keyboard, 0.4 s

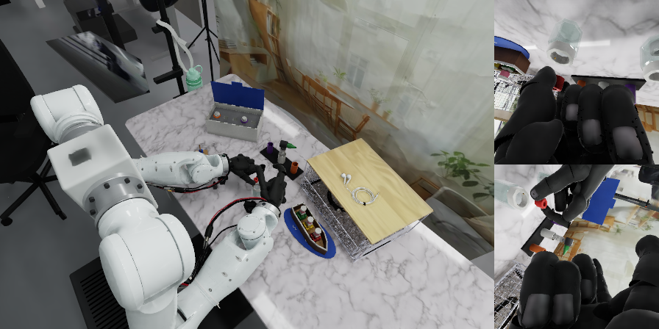R 58 736 521, -38 -21 90, -80 -41 -44, 57, tips -15 -110 196, 7 -171 202, 11 -119 114, 15 -111 103, 21 -115 96. L 37 870 575, 52 77 -38, 58 1 81, 14, tips -21 143 198, -16 155 197, -11 118 119, -7 114 105, 2 117 92. Camera 964, 0 80 60, 100 0 0

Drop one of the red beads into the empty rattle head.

R> z3 L> d2 f13 s1 x14
